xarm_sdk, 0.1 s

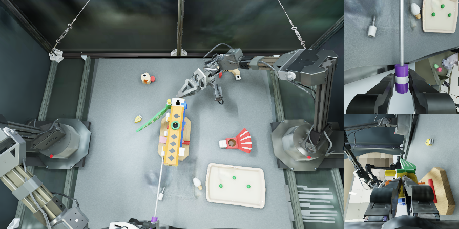R 167 10 124, -64 76 -12, 10 -7 -99, 0. L -269 88 140, 6 -58 -81, -8 -82 57, 16. Camera -146 29 828, 32 1 -95, 1 -100 0
right.set_servo_cartesian([166.7, 9.8, 123.9, -97.1, -1.9, 40.1])
right.set_gripper_position(0)
left.set_servo_cartesian([-268.8, 87.6, 140.5, 145.0, -5.6, -1.9])
left.set_gripper_position(221)

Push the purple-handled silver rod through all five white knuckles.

left.set_servo_cartesian([-276.8, 89.4, 139.6, 144.9, -6.1, -3.0])
left.set_gripper_position(0)
